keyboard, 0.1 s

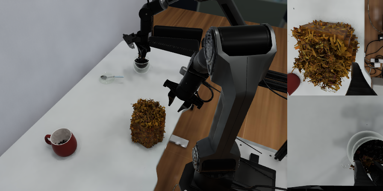R -8 649 955, -3 100 0, -41 -1 91, 17. L 116 579 531, -23 96 13, 82 27 -51, 33. Camera 780, 0 71 71, 100 0 0

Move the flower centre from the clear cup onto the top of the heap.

R> d3 r6 s12 q1 x15 L> d3 f2 s1 k1 e2 j1
